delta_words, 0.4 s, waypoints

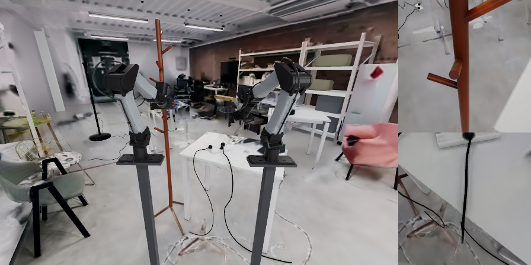R 242 314 1043, -14 77 62, 97 -1 23, 98. L -237 221 1129, -14 36 92, 99 1 15, 98. Camera 1407, 0 34 94, 100 0 0

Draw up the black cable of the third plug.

R left 87 down 145 away 21 tipaway 5 ccw 8 tipright 1 L right 11 down 32 away 18 tipaway 7 ccw 5 tipleft 2
